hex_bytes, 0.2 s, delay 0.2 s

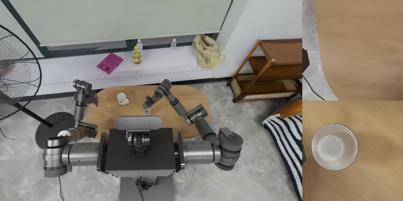R -13 1079 592, -20 95 25, 77 0 64, 80. L -479 1122 607, -1 100 1, 100 1 5, 80. Camera 1227, 0 86 50, 100 0 0

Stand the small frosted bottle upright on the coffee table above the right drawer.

7FB7ED7FC800800800000800800800800800800004
